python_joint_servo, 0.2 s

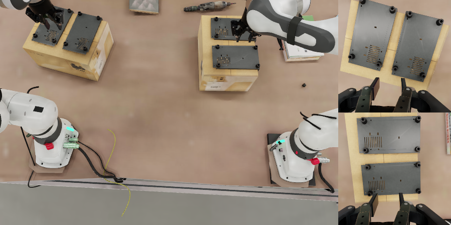R joints 19 -18 17 -133 6 115 33, 352 -246 311, -1 -1 -100, 2 -100 1, 43. L joints -9 -30 5 -148 3 118 -6, 378 509 294, 0 0 -100, 2 -100 0, 44. Camera -278 22 1205, 33 1 -94, 5 -100 1
right.servo_j([0.338, -0.322, 0.299, -2.324, 0.110, 2.005, 0.580])
right.gripper.move(0.043)
left.servo_j([-0.158, -0.516, 0.086, -2.580, 0.057, 2.057, -0.110])
left.gripper.move(0.044)

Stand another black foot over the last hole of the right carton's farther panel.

right.servo_j([0.338, -0.330, 0.298, -2.337, 0.115, 2.019, 0.574])
right.gripper.move(0.044)
